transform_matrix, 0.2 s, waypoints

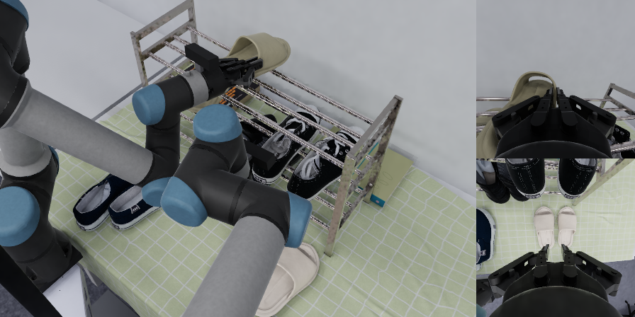R 303 -109 261, 10 -13 -99, 0 -99 13, 28. L 580 80 396, 97 -23 -10, -21 -96 18, 8. Camera -90 -412 1065, 49 40 -78, 63 -78 0
right matrix: 0.995 0.000 0.096 0.303 0.012 -0.992 -0.125 -0.109 0.096 0.126 -0.987 0.261; gripper: 0.028
left matrix: 0.142 -0.209 0.968 0.580 0.152 -0.961 -0.230 0.080 0.978 0.180 -0.104 0.396; gripper: 0.008

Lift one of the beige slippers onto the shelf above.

right matrix: 0.995 0.000 0.095 0.303 0.012 -0.992 -0.126 -0.109 0.094 0.126 -0.988 0.261
left matrix: 0.109 -0.169 0.979 0.611 0.126 -0.975 -0.183 0.105 0.986 0.144 -0.085 0.380; gripper: 0.000
